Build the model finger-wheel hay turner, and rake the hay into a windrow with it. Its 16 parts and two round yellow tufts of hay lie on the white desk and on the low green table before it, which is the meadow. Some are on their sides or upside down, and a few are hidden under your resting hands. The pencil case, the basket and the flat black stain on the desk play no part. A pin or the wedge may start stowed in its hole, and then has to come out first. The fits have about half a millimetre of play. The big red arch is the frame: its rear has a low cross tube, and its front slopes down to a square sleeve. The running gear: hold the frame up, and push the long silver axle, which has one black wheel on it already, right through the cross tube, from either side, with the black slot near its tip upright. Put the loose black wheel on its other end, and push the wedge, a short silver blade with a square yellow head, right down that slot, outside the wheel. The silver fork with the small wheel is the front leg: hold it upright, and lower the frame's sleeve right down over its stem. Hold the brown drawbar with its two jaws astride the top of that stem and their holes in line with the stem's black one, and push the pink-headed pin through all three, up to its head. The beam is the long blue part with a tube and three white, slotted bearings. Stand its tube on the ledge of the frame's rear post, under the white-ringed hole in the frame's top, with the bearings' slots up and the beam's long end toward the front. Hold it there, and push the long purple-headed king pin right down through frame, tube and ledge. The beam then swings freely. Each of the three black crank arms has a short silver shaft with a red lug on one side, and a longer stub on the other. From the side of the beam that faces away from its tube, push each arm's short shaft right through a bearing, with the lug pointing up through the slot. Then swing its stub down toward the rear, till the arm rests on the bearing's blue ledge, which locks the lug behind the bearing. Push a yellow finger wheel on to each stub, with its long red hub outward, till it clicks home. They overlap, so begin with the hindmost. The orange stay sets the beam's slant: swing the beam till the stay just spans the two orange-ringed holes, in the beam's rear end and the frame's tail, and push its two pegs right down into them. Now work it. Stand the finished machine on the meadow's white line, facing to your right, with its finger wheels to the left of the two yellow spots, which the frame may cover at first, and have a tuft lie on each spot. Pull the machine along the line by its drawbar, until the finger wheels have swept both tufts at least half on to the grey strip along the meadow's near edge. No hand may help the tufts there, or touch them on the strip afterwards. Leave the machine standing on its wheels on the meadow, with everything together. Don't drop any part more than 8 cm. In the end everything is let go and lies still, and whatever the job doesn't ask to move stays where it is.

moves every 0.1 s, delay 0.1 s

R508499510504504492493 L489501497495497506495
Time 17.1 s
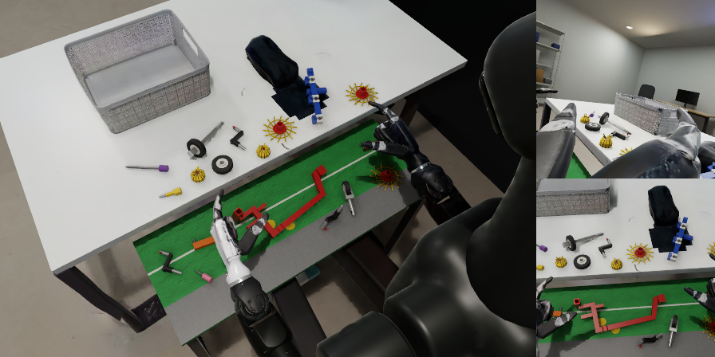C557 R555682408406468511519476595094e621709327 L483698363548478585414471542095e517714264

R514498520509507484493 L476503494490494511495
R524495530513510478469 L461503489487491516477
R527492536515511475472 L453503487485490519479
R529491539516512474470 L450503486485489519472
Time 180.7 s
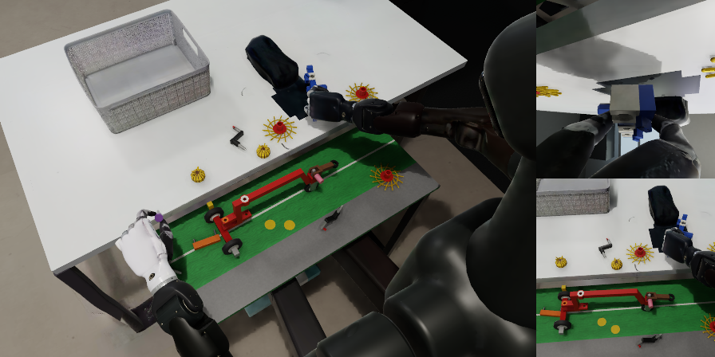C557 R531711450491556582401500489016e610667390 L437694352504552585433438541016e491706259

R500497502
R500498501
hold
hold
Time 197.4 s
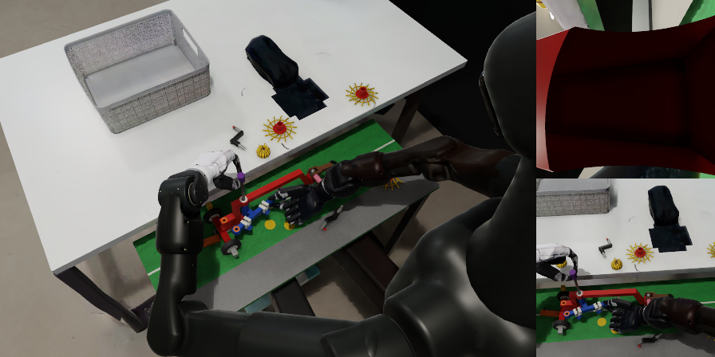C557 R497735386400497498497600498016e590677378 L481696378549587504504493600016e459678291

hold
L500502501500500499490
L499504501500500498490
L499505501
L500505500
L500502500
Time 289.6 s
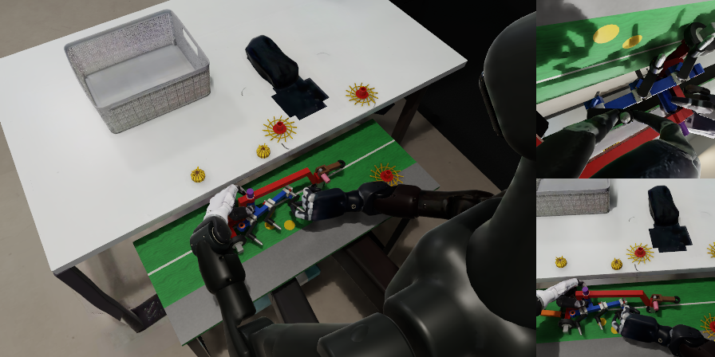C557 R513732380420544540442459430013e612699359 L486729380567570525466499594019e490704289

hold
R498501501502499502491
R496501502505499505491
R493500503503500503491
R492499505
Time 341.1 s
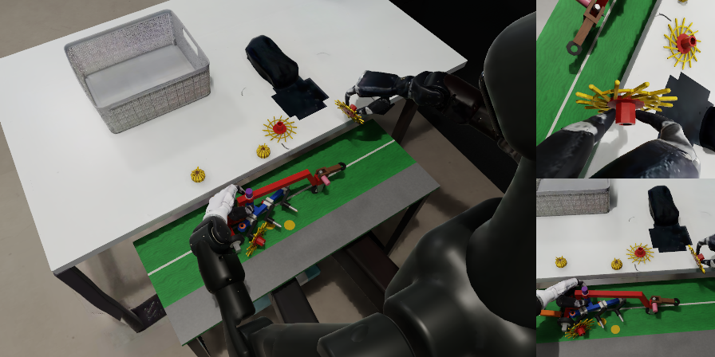C557 R551701435447585493425457550019e635673384 L485729380567570525466499594019e490704289

R489512464477501519490e504520483
R487513462475502518490e503521481
R489512465475504515490
R488511465475505515490
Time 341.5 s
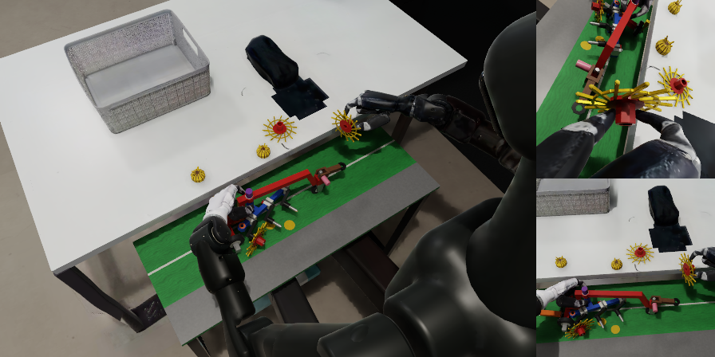C557 R548702423426561470438457566019e637681377 L485729380567570525466499594019e490704289

R485513461473505514490
R484514460471506513490
R483513459471507511490
R483513459471507510490
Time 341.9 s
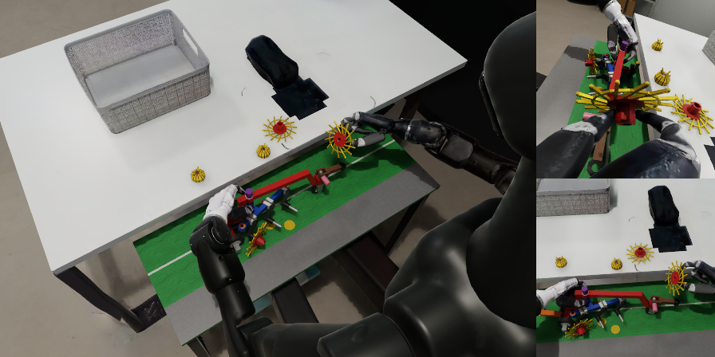C557 R542704411414532461452474584019e636690367 L485729380567570525466499594019e490704289

R483513460470508508490
R482514461470509505490
R481514460470508503490
R481514460470508502490
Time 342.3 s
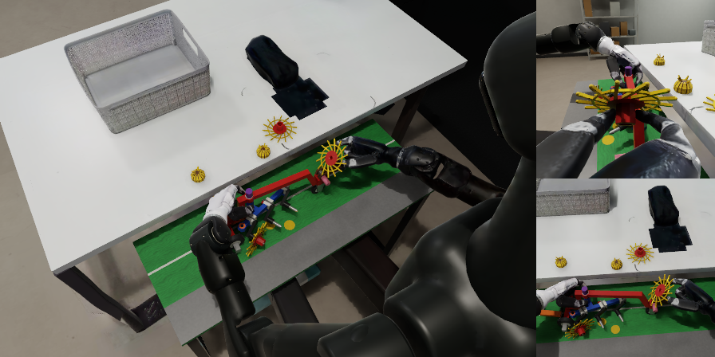C557 R536708398407509464464507593019e633699354 L485729380567570525466499594019e490704289

R481515462470509499490
R480516462470509497490
R484518467473507492490
R489516481477507489490e499484536
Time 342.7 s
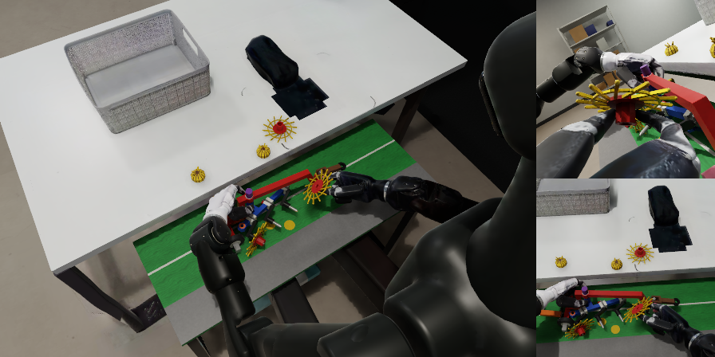C557 R527716380403496474476551583019e630702349 L485729380567570525466499594019e490704289

R488516488480506488490
R483516483479505488490
R480521479477504486490e469493519
R476523476477502486490e463494516
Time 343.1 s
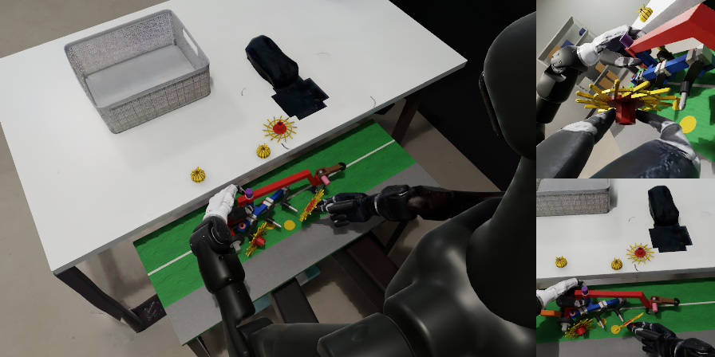C557 R524726372402508483496580560019e627698358 L485729380567570525466499594019e490704289

R474523486481502487490
R473525488482502487490
R475520492488501492490
R476511499495499496490
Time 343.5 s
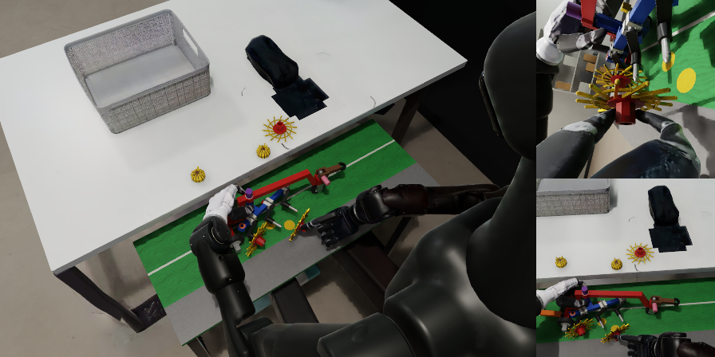C557 R517738366404522483515593534019e614696363 L485729380567570525466499594019e490704289

R480506503e477487515
R484504506e482486516
R489498509
R495498506
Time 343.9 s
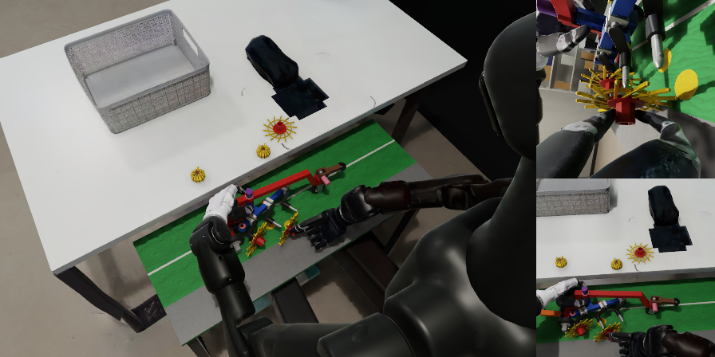C557 R511741366405524481517594531019e606693366 L485729380567570525466499594019e490704289

R498499500
R499500498
R499501498
hold
hold
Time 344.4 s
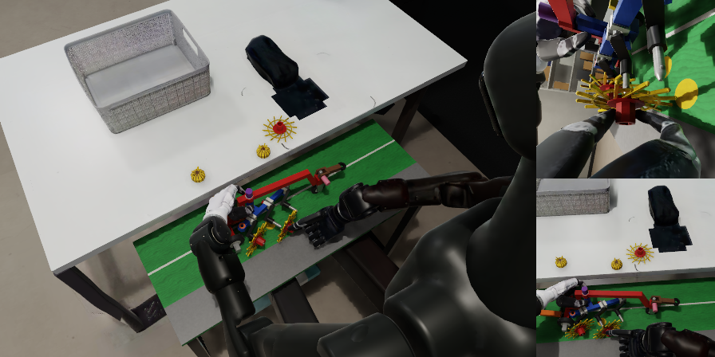C557 R510741367405524481517593531019e605692367 L485729380567570525466499594019e490704289

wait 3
R498502498500502500490
R496504496499503499490
R496503496e493495505
R497502497e494491511
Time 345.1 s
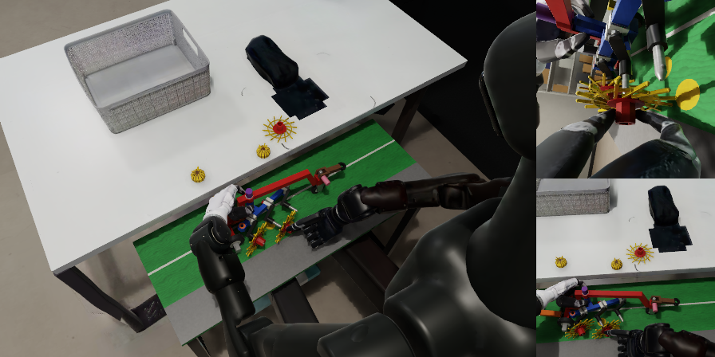C557 R509741367404523484518594530019e604692367 L485729380567570525466499594019e490704289

R498501503
R497500507
R496501506
R496501506e491487513
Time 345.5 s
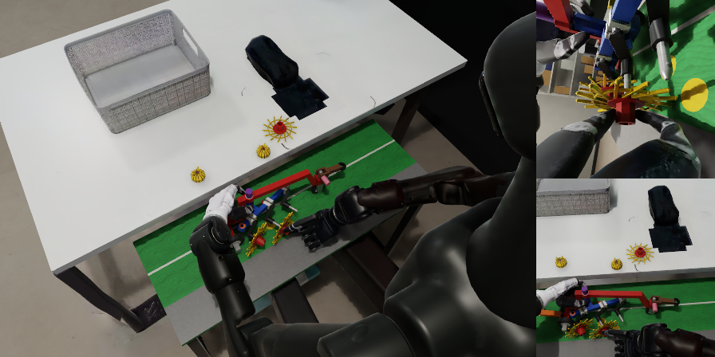C557 R507741366404523484518594530019e601690369 L485729380567570525466499594019e490704289

R496501505e490485514
R496499509
R498500508
R500501504
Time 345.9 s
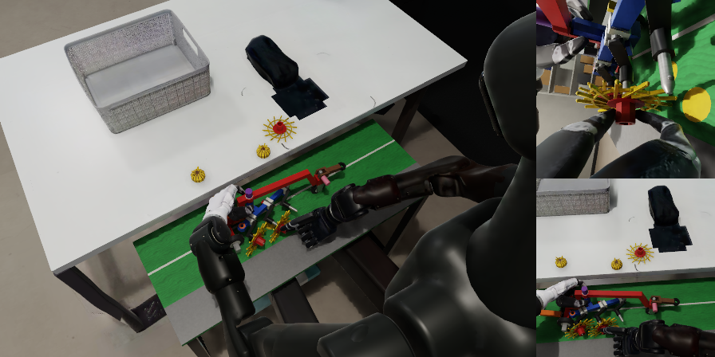C557 R505741368404523483518594530019e598686373 L485729380567570525466499594019e490704289

R501502502
R501502501
R501501501
R501502501
R501502501
R501501501
R501501501
R501501501
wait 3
R498500501499501499490
R495500502498503498490
R493500505499502498490
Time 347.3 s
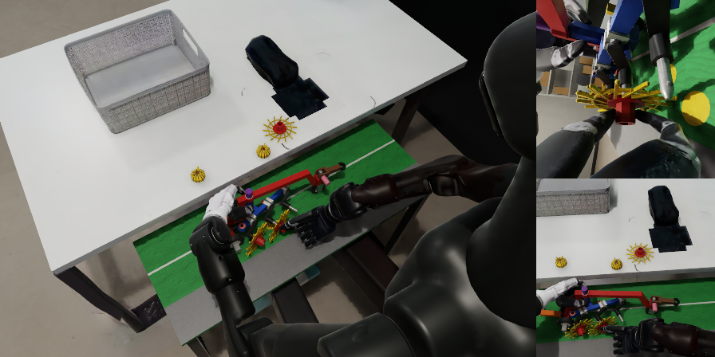C557 R505741368404524484519594528019e597686373 L485729380567570525466499594019e490704289

R493500505e488490506
R493500504e488489507
R493499506
R492500507
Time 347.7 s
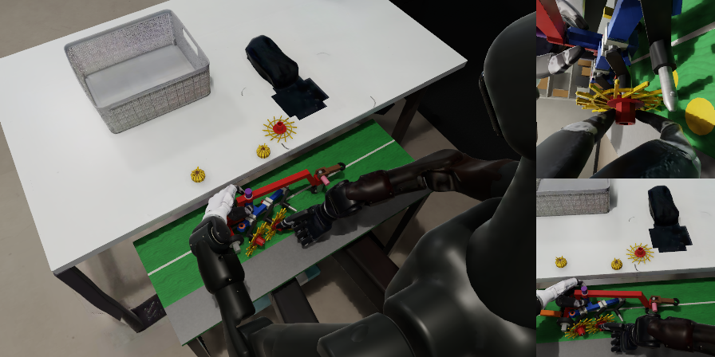C557 R502741369405526484521594527019e593683374 L484729380566570525465499594019e490704289

R492499507 L503501499
R492500508 L505501499
R492500509e489491504 L506501499
R495500508e491492504 L508501499500503498490
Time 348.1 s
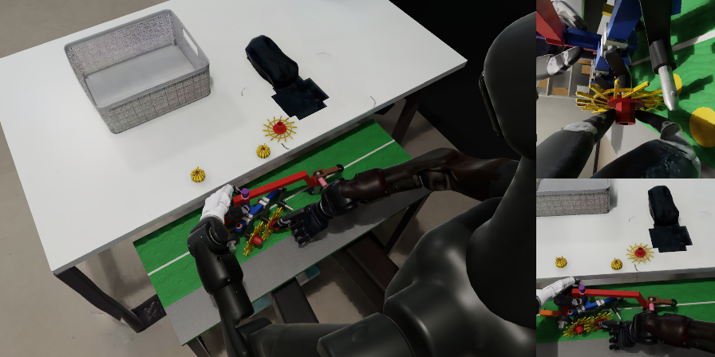C557 R500741370405525483520594527019e591682374 L482729381565571527464498593019e489704289

R496499509503502500490 L510501499499503498490
R497500508502503501490 L512501500499503498490
R498501507502503500490 L512501499500503498490
R498501507502503500490 L512501499500504499490
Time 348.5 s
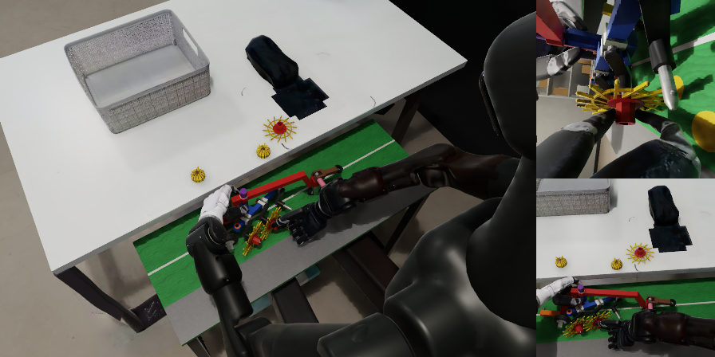C557 R500741370405526482520594527019e590680375 L482729381565571527463498593019e489704289

R498500508502502500490 L512501499500504499490
R499500508 L513501499500504498490
R499501507 L513501499500504498490
R499501507 L513501500500504498490
R499501507 L513501499500503498490
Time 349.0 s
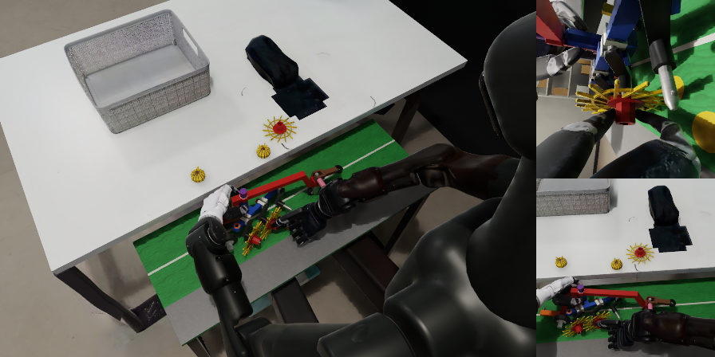C557 R500741370405526483521594527018e589680375 L481729381565571527463498593019e489704289

R499501507 L513501499500503498490
R499501507 L513501499499503498490
R499501507 L513501499500504498490
R500501507 L513501499500504498490
R500501507 L513501499500504498490
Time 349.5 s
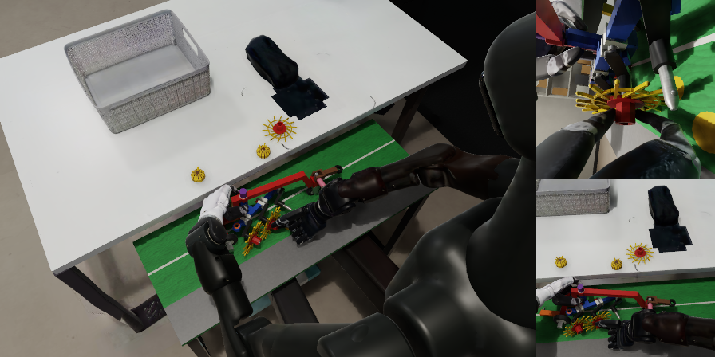C557 R500741370405526483521594527018e589680375 L481729380565571527463498593019e489704289

R499501507 L513501499500503498490
R499501507 L513501499500504498490
R498501506501504500490 L513501499500504498490
R498501504500505500490 L513501499500503498490
R497501503500506499490 L513501499500503498490
R496500503500506499490 L513501500500503498490
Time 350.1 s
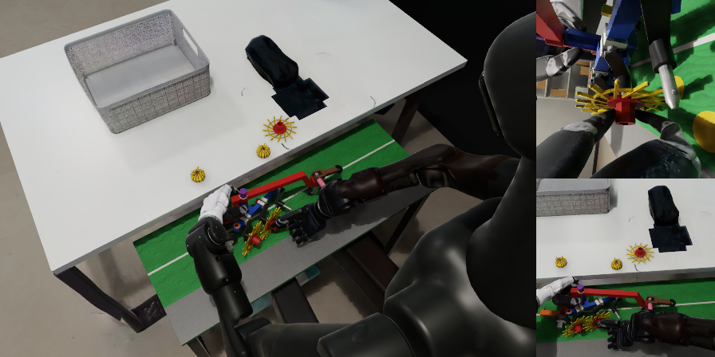C557 R499741370405527484522594527018e589680375 L481729380565571527463498593019e489704289

R496500503501501502490 L513501499500504498490
R497500503503497505490e498495503 L513501499500504498490
R497500504504495506490e499494505 L514501500500504498490
R498499504504494506490 L514501500499503498490
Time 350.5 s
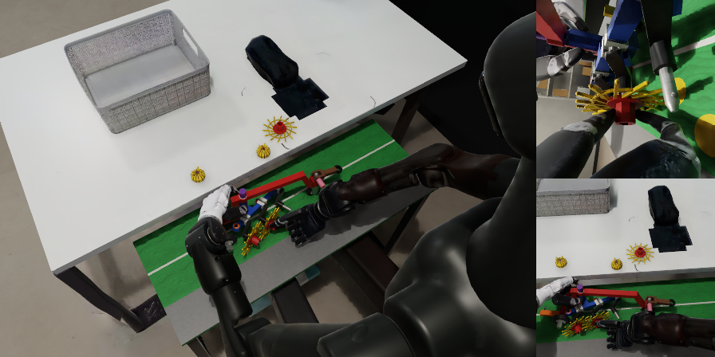C557 R499741370404524483518594529018e589680375 L482729380565571526464498593019e489704289

R499499502501496501490 L509501500
R499499501498500496490 L509501500
R499500501497501494490 L509501500
R498499501497500495490 L509501500
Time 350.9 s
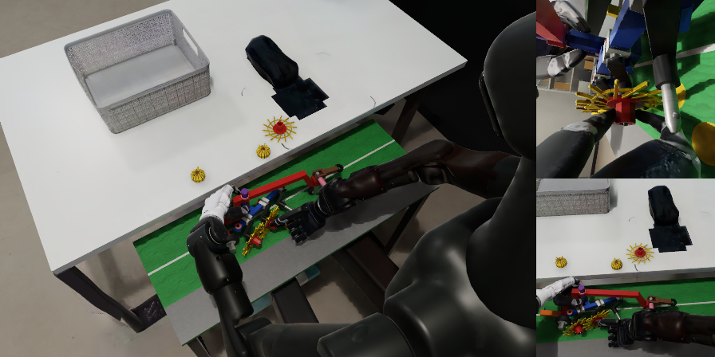C557 R499741370405524480518594529018e588678377 L482729380565571526464499593019e489704289

R498499501500503500490e495494503 L509500500
R498499501503506504490e501500500 L509500500
R498499501505506506490 L508501500
R499500501504507507490 L509501500
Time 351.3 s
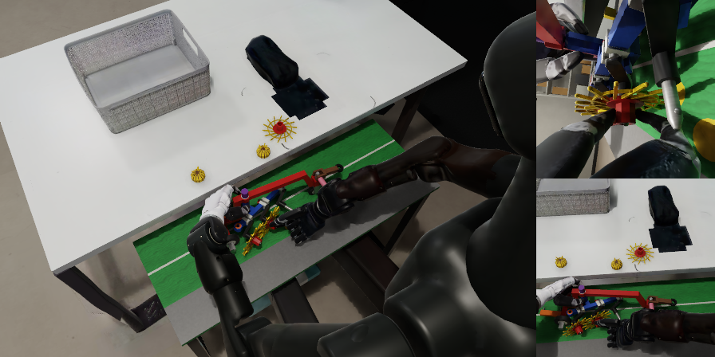C557 R499741370404524485519594530019e587677377 L483729380565571526464499593019e489704289

R500500501500502502490 L508500500
R500500501497497497490 L508501500
R499499501498497497490 L508501500
R498498502 L508501500
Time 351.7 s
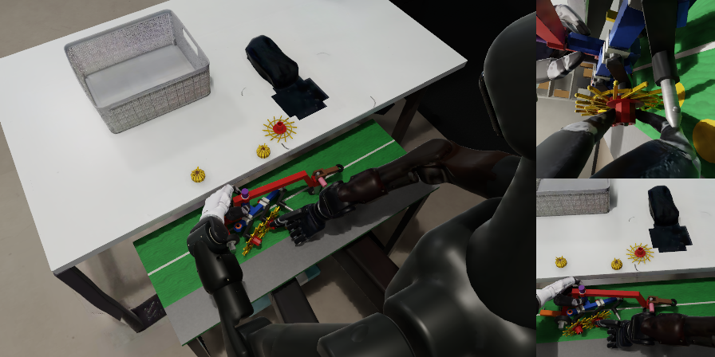C557 R499741370404524484519594529019e587678377 L483729380565571526464499593019e489704289

L508501500
L508501500
L508501500
L508501500
L508501500
L508501500
L508501500
L508501500
L508501500
L508501500
L508501500
R499500500500501500519 L508501500
R499500500500501500519 L508501500
R499500500500501500511 L508501500
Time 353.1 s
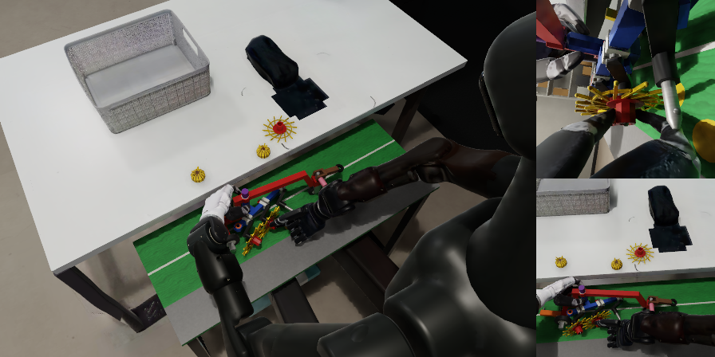C557 R499742370404525484520594529022e587677377 L483729381566571526465499594019e489704289

R497497499499500502505 L504501499
R497497499 L503501499
R497497499 L503501499
R498497499 L503501499
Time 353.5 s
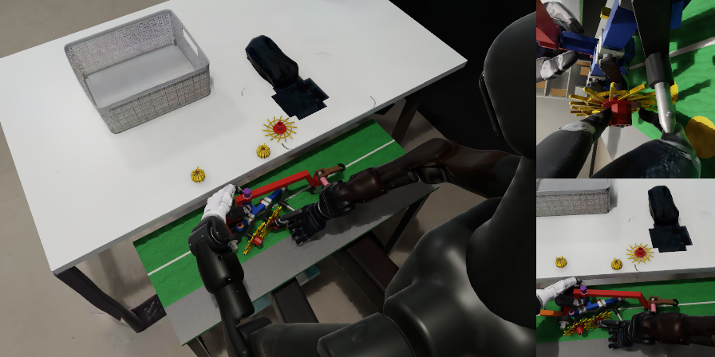C557 R499743371405525484520593529027e587677377 L484729381566571525465499594019e490704289

R498497499 L503501499
R498498500 L503501499
R498498501 L503501499
R498498500 L503501499
R498498500 L503501499
R499498500 L503501499
R499498500 L503501499
R499498500 L502501499
R499498501 L503501499
R499498501 L503501499
R499499501 L503501499
L502501499
L503501499
L503501499
L503501499
L503501499
R506497502 L503501499
R513495503 L502501499
R520496506 L502501499
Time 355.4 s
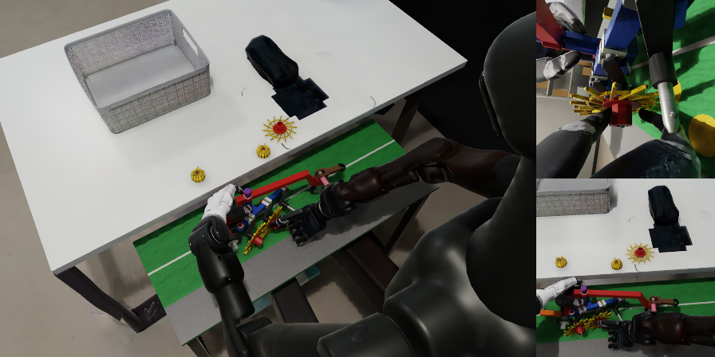C557 R500741370404524484519594528027e589677377 L485729381567570525466499594019e490704289

R524499507
R528493504503498497500 L496501499
R532487501506496495500 L493500500
R539474504512491493500 L493500500
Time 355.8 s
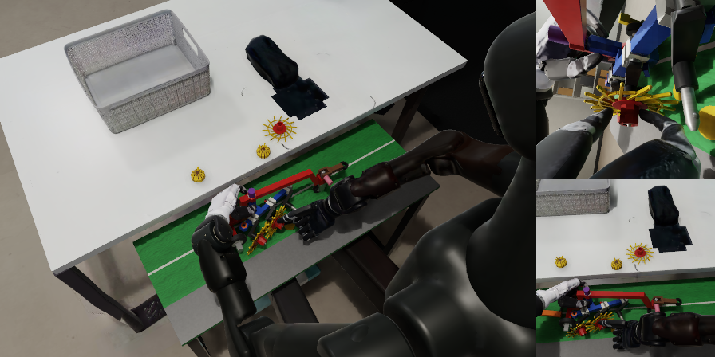C557 R505735370404522483516594530027e595674382 L487729381568570524468499595019e490704289

R544464508517487492500 L494500500
R540461524522485491500 L496500500
R534463535524484491500 L496500500
R526469543526483491500 L497500501
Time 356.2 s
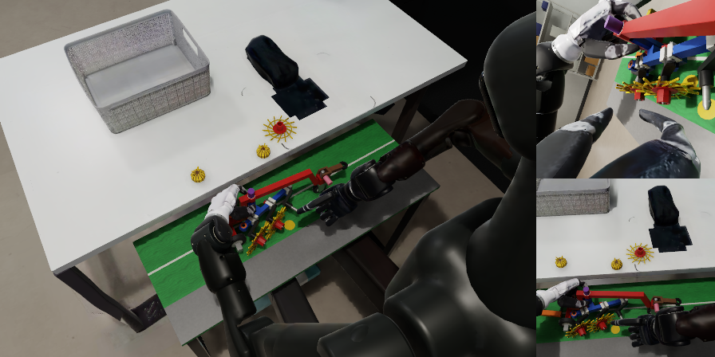C557 R517720372410534472515583553027e602661392 L486729380568570524467500595019e490704289

R521473547526483491500 L498500501
R514478551526483491500e493439513
R509480554526483491500e488440508
R501479558527483492500
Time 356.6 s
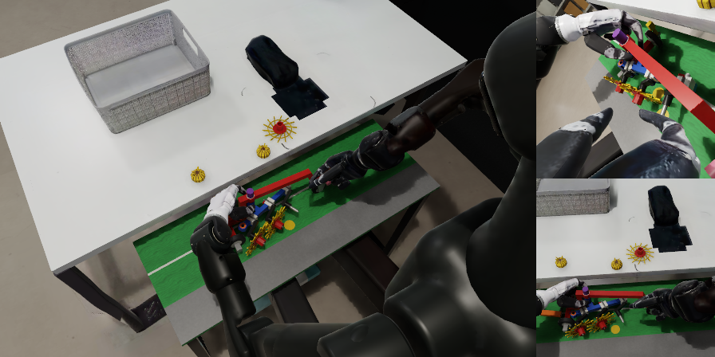C557 R523712387423553464504560580027e602641398 L486729380568570524467499594019e490704289

R496481559526484492500
R496491561525485491500e476468495
R493496562525484491500e471476492
R482496560524484492500
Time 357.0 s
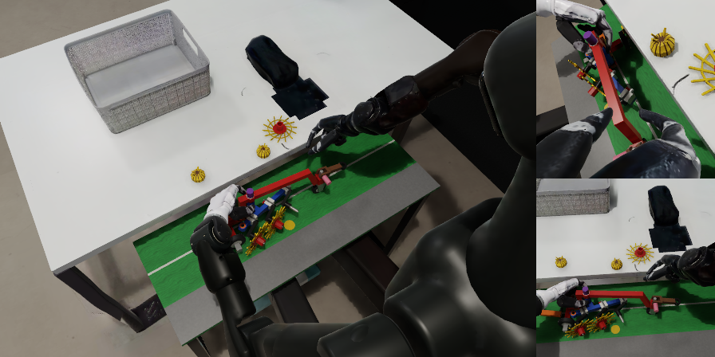C557 R522706410437571468486530594027e595627398 L486729380567570524467499594019e490704289

R476500560523485493500
R478511552519488493500
R478518543515491494500
R482526523508495496500
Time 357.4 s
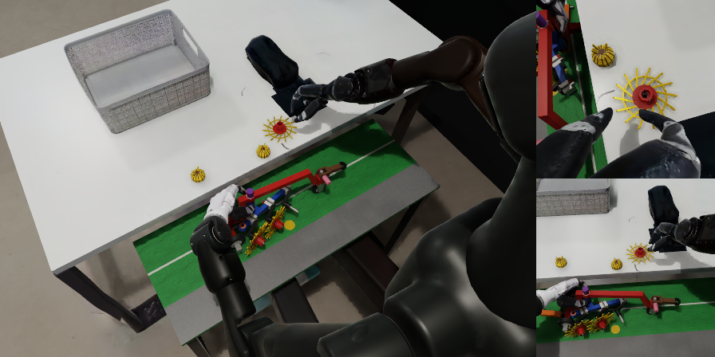C557 R512703434448583479468504595027e584629394 L486729381567570524467499594019e490704289

R486532506504498497500
R495528497501499496500
R501520495500500497500
R505512499
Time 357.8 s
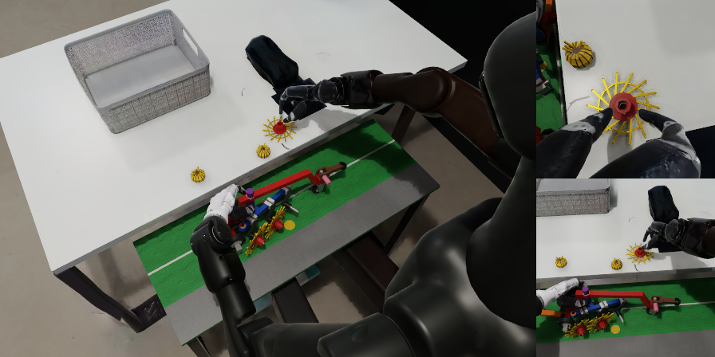C557 R506710436450584480464501593027e576640389 L486729381567570524467499594019e490704289

R507507503502501498500
R508506505502501498500
R508506506501502498500
R506505504
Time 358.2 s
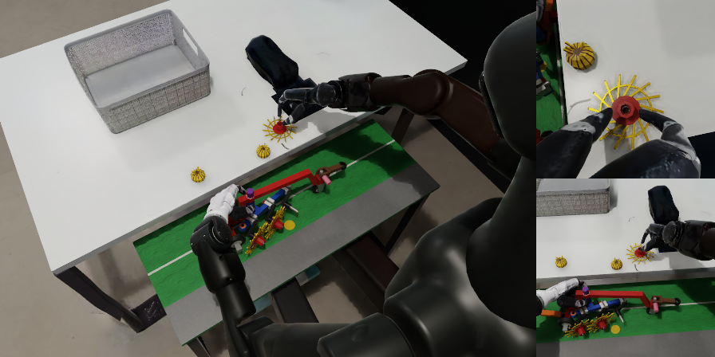C557 R505710436451585481463500593027e575640389 L486729381567570524467499594019e490704289

R504504502
R503502501
hold
hold
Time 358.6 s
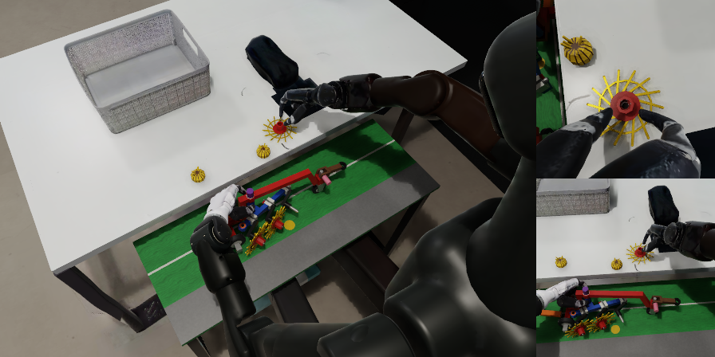C557 R506711436451585481464500593027e575641389 L486729381567570524467499594019e490704289

hold
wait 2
R498504498500500500507
R496509497500499499507
R496508496500499499506
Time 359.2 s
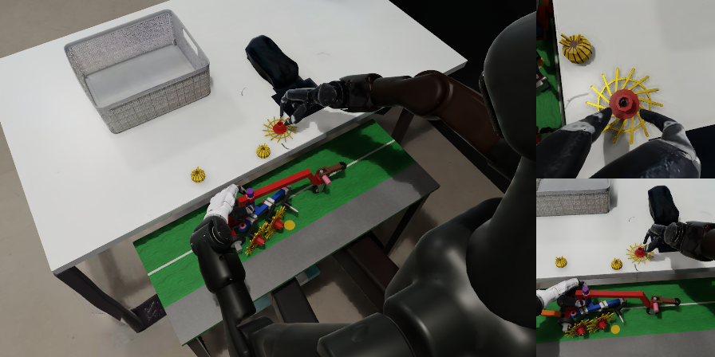C557 R507712437451586482465500594030e575641388 L486729381567570524467499594019e490704289

R494509493
R494509493
R495510493
R495510493
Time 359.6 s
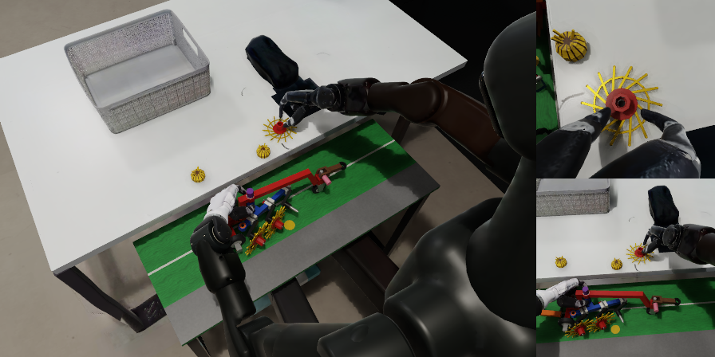C557 R506714437452586483465499594031e574645387 L486729381567570524467499594019e490704289

R495510494
R494510494
R495508493
R496506493499499500466
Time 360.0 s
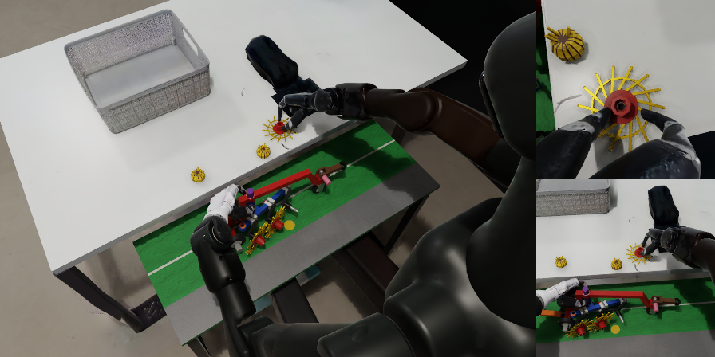C557 R505717437452586483465499594031e572648385 L486729381567570524467499594019e490704289

R497503496499499500466
R498501497500499500486
R498501497500499500486
R499500498500499500486
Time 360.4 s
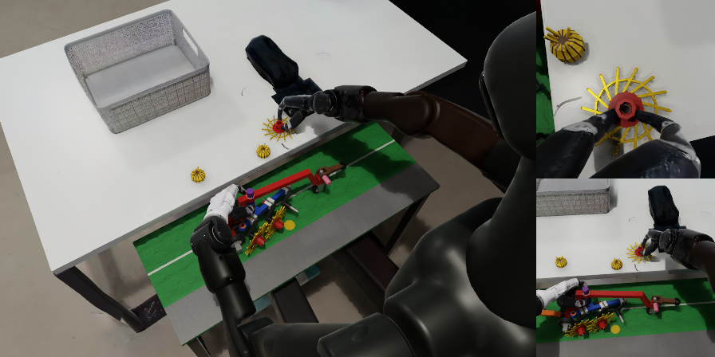C557 R505717436452586483465499594018e572649384 L486729381567570524467499594019e490704289

R499501498
hold
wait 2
R500492499
R500485500
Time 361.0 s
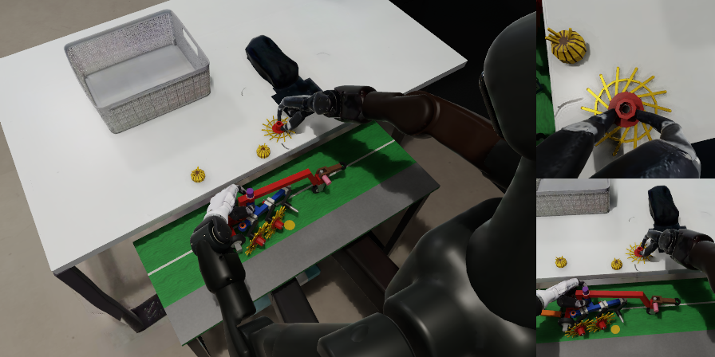C557 R504717435452586482464499593018e572648385 L486729381567570524467499594019e490704289

R501480502
R500475505
R502480508
R502487508
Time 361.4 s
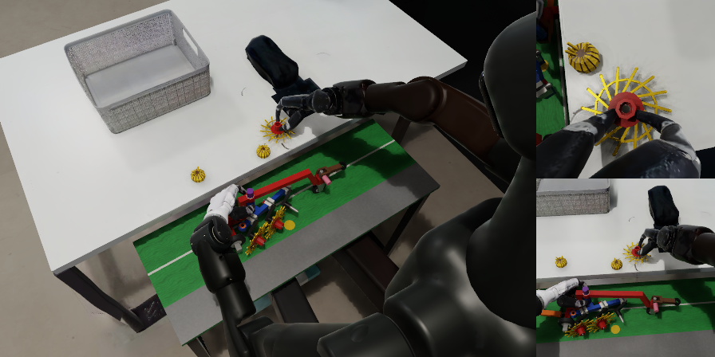C557 R504713433453586480462501593018e572642387 L486729381567570524467499594019e490704289

R501494505
R501498503
R501499502
R501499502
R501499502
hold
